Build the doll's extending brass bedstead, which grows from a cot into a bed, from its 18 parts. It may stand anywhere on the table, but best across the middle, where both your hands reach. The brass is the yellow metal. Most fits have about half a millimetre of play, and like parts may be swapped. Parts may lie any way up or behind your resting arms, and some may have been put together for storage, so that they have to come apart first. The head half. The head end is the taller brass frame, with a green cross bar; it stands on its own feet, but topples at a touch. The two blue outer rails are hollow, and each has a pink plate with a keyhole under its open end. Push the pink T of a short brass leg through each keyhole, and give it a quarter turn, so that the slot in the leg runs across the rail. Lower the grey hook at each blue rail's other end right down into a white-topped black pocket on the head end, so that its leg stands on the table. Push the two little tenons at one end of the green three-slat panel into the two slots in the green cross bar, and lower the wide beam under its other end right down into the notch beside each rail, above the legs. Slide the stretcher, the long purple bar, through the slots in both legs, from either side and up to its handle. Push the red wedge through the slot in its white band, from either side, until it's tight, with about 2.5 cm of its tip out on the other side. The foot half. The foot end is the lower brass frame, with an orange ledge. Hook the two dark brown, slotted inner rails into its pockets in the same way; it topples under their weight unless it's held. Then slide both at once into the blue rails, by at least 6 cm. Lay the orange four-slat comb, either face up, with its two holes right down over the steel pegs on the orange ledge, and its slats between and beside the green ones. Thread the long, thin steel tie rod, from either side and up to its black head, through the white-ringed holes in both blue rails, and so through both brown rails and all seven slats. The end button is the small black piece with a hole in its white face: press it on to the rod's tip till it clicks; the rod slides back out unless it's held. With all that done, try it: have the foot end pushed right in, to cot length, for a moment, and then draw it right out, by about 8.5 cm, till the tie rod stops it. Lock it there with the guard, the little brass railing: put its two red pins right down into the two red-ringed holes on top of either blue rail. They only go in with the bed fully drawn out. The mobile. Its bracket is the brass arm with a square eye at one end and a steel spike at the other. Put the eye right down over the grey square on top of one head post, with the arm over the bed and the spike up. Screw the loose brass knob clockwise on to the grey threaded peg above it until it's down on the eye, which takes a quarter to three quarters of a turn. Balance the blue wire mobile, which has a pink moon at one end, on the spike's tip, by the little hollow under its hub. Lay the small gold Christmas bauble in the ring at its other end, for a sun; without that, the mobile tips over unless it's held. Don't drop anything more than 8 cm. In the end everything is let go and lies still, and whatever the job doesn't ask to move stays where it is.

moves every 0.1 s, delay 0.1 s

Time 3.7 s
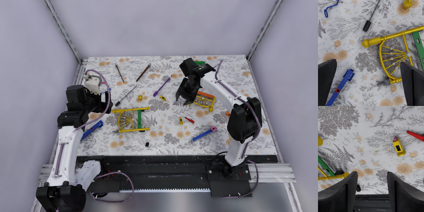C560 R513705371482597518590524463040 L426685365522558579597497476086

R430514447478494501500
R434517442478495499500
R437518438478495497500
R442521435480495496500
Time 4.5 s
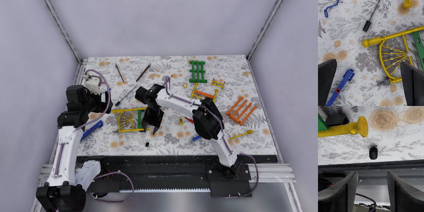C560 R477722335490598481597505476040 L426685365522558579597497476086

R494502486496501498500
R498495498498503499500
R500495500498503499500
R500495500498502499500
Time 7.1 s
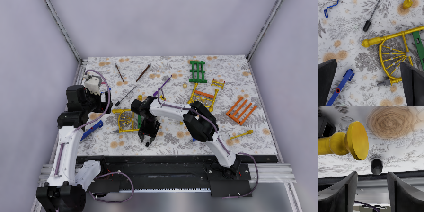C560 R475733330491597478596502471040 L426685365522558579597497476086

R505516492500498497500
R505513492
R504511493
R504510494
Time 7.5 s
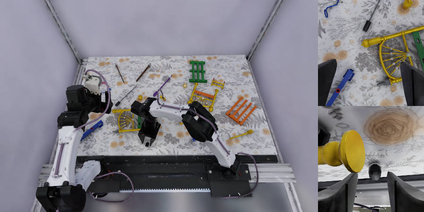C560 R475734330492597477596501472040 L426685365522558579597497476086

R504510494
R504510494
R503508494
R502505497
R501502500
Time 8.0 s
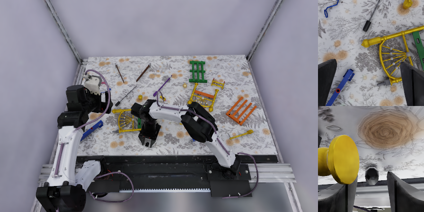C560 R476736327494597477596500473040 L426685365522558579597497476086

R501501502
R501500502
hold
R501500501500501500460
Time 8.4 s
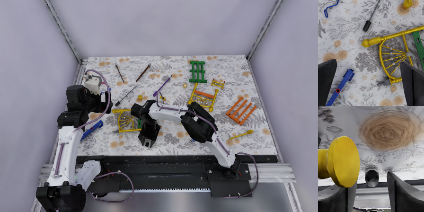C560 R475737328493597478596501473040 L426685365522558579597497476086

R501500501499501500460
R501500500499501500473
R500499500500500500485
R499499499500500500485
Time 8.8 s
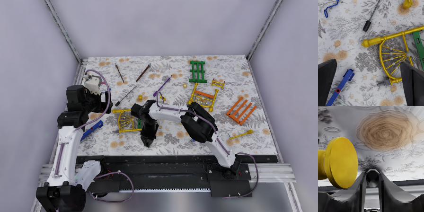C560 R476737328494597477596500473016 L426685365522558579597497476086

R499499500500500500485
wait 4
R502496499499500499490
R505492497498500498490
R506480501500496500490
R508469505502491502490
R514454524509480509490
R521440542517471517490
R538435559523464519490
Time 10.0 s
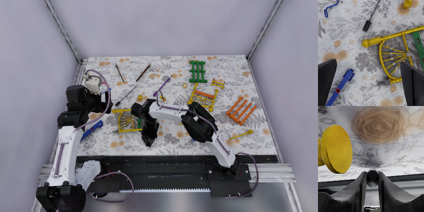C560 R479733330495597478599502484016 L426685365522558579597497476086

R551432567528460520490
R565444564530456513490
R574460557530454506490
R578475552529452499490
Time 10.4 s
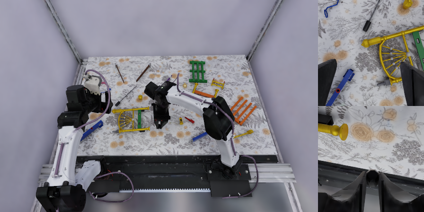C560 R497716349483599497597517518016 L426685365522558579597497476086

R581482549528451495490
R585485545526450490490
R586487543525450487490
R587490536521450484490
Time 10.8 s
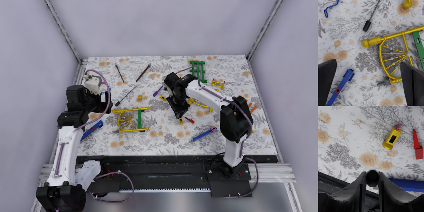C560 R523714361489599509582504557016 L426685365522558579597497476086

R587495531517450481490
R585501522511451478490
R583505517507451476490
R578511508500452476490
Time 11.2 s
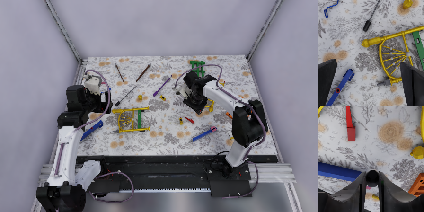C560 R551717365502599513552488585016 L426685365522558579597497476086

R574514503496454476490
R566520496491458479490
R560526491488461481490
R544525488489471487490
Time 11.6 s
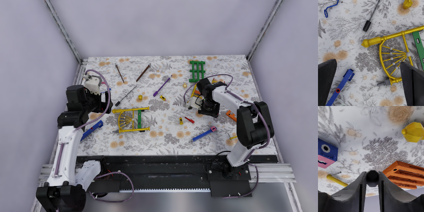C560 R574726361520598502512495599016 L426685365522558579597497476086

R531523487490480491490
R516512495495487495490
R508505501499492498490
R504501504500495499490
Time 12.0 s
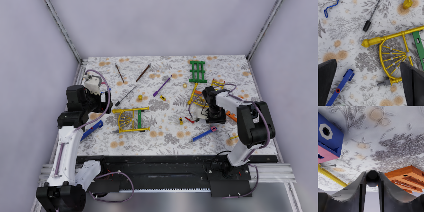C560 R579730358525597498501502600016 L426685365522558579597497476086

R504501503500497499490
R504501501
R504501501
R503500500
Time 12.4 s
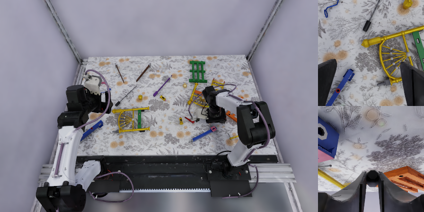C560 R580731359525597499499501600016 L426685365522558579597497476086

R502501499
hold
hold
hold
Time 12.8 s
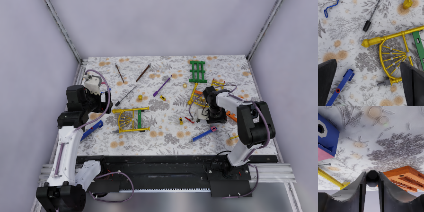C560 R580731359526597499498502600016 L426685365522558579597497476086

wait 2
R499501500501500499490
R498501500501499497490
R498504500501499491490
R499507500501500486490
R498506500501500487490
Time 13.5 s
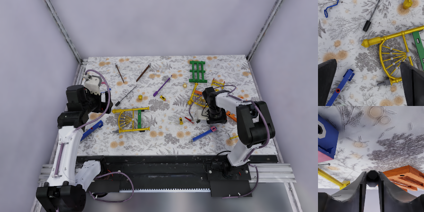C560 R580732359533594499496502600016 L426685365522558579597497476086

R500506500501501487490
R502504501503502488490
R501502502503502491490
R500502502503502494490
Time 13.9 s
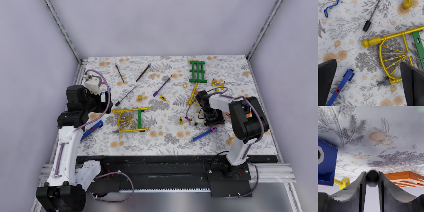C560 R580734359542591499496503600016 L426685365522558579597497476086

R500501502503502496490
R500500501502501497490
hold
hold
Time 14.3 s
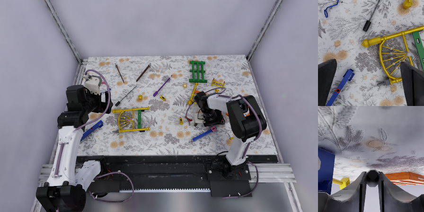C560 R581735359543590500497502600016 L426685365522558579597497476086

hold
hold
hold
hold
hold
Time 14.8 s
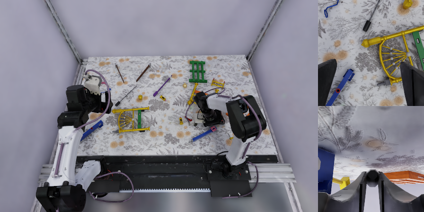C560 R580734359544590500497501600016 L426685365522558579597497476086

hold
R500502500
R500502500
R500502500
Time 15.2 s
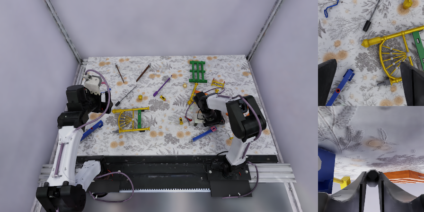C560 R580734359544590500498501600016 L426685365522558579597497476086

R500502500
R500502500
R500502500
hold
R500501499500500500490
R501501499
hold
R501501499500500500516
R501501499500500500516
R501501499500500500515
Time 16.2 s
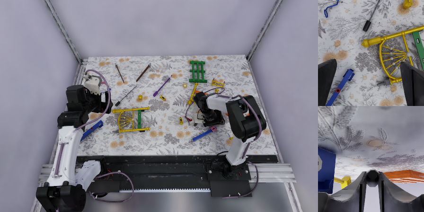C560 R580734359545590500498501600029 L426685365522558579597497476086

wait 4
R501501498
R500500497499500500500
R498494494497500499500
R496488491496501499500
R492482496498500500500
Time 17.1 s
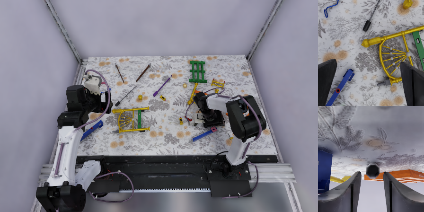C560 R580734358545589500499501600031 L426685365522558579597497476086

R488477501500499501500
R490478504
R492480506502500502500
R495483505502500502500
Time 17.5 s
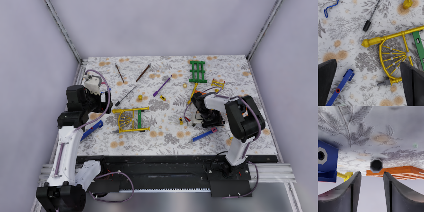C560 R578732358546589499497502600031 L426685365522558579597497476086

R496485504
R496486504502500502500
R496486505503500502500
R496486505503500503500
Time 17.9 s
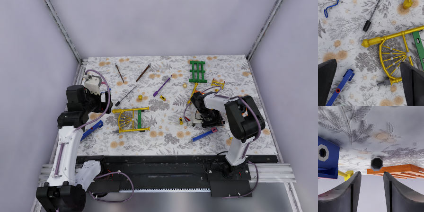C560 R578731358546589499498503600031 L426685365522558579597497476086

R497486506503500503500
R497487505503500503500
R497490504502500502500
R499496501
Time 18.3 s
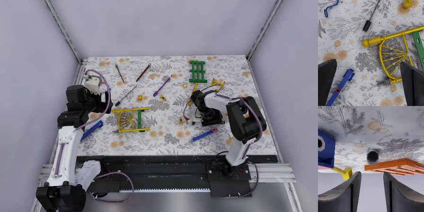C560 R577727359545589502497499600031 L426685365522558579597497476086

hold
R500503498
R499503499
R499503499
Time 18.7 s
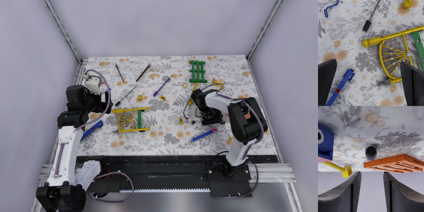C560 R577727359545589502498499600031 L426685365522558579597497476086

R500503499
R500503499
R500503499
R500502499
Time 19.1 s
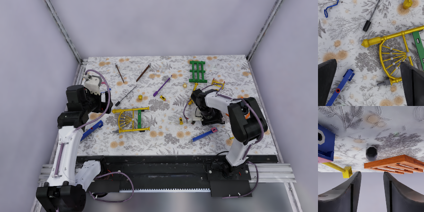C560 R577727359545590501498500600031 L426685365522558579597497476086

R500502500
R501502500
R500502500 L503505498496497494460
R500502500 L507509496493494488460
R500502500 L512520493485488480460
L516529491478483473487
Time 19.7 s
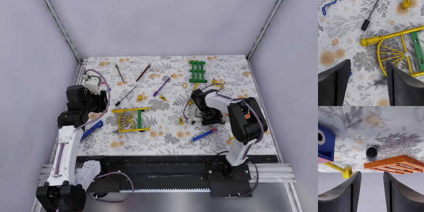C560 R577727359545589501498500600031 L428687364522560577598486483040

L520536488473479469492
L521538486470477468500
L522537483469475468500
L522533482469473469500
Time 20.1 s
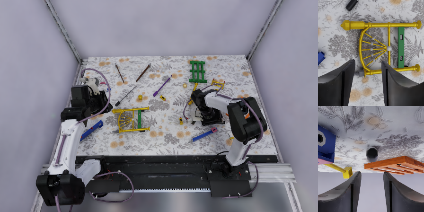C560 R577728359545589501498500600031 L431696362524572565592462507036

L522531482469471470500
L522531482468470471500
L521529481467469473500
L520527481467468475500
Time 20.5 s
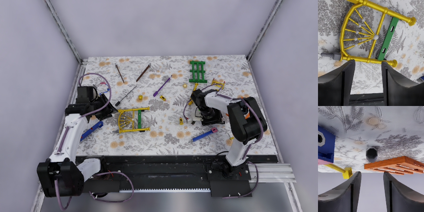C560 R577728359545589501497500600031 L437705358529582549570447548036

L518525481466467477500
L517525480466466479500
L516525480465464481500
L515525479464464483500
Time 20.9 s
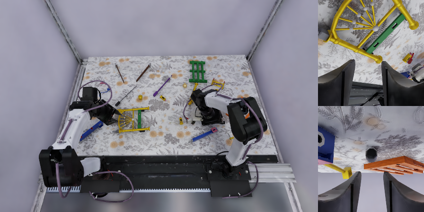C560 R577728359545589501497500600031 L441711356531588535545453576036

L514523479464463486500
L512523479463463487500
L510522478466467490500
L508521478468470492500
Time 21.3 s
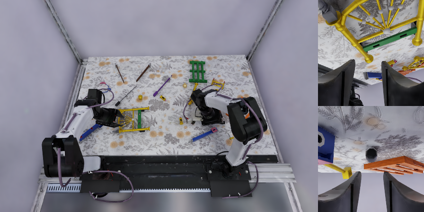C560 R577728359545589501497500600031 L444718353533593517508479597036

L506515480476479495500
L505510483482487497500
L504505485488493498500
L503504487491496498500
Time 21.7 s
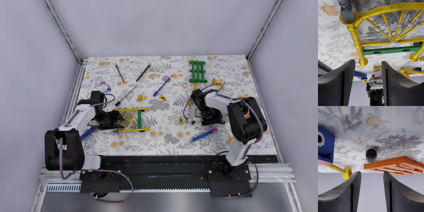C560 R577728359545589501497500600031 L444721352534593511495490599036

L503503487492498498500
L503503487493499498500
L503503487493499499500
L502503488493499499500
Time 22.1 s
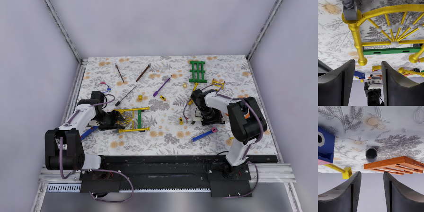C560 R577728359545589501497500600031 L445721351534593509493492599036

L501502491495500499500
L501501494497500500500
L500500497
hold
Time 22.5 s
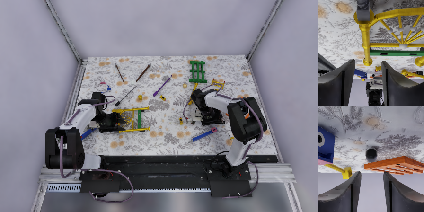C560 R577728359545589501497500600031 L445722348535594505493498600036

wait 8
L500503507503499500500
L501506512505498500500
L505515510504498501500
L508520507503498501500
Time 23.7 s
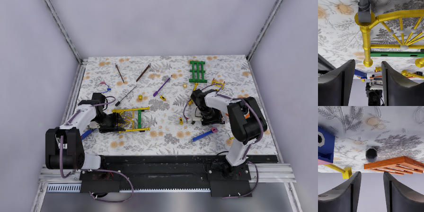C560 R577728359545589501497500600031 L446724348535593506492496600036

L508522505
L506521505
L504518507
L503516507501499501500
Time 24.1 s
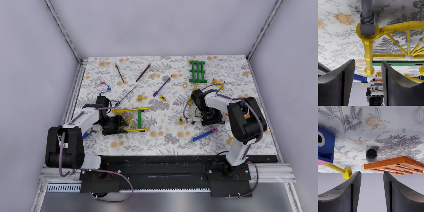C560 R577728359545589501497500600031 L448729347535594506492496600036

L503514507
L502510507
L501510504
L501509502500499500500
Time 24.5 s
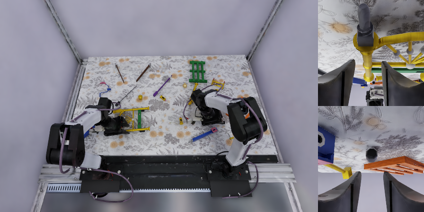C560 R577728359545589501497500600031 L449732348534594506492496600036

L501511499498500500500
L501510499
L501508501
L501506502
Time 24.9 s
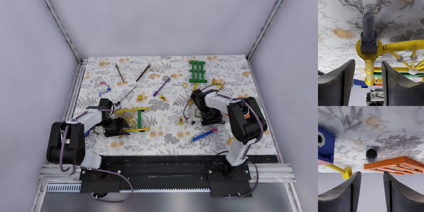C560 R577728359545589501497500600031 L449733347534594505492498600036

L501504502
L501504502
L501504502
L501504502
L501503502
